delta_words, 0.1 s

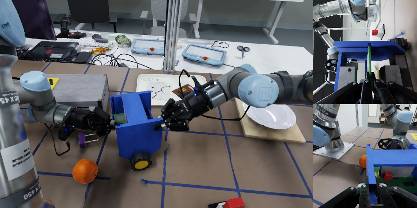R 20 463 435, -85 46 -25, -28 1 96, 13. L -108 516 476, 98 0 -22, 0 100 0, 5. Camera 642, 3 65 76, 100 -4 0

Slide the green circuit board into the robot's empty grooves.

R right 0 close 13 L right 4 down 1 away 1 tipaway 0 close 5
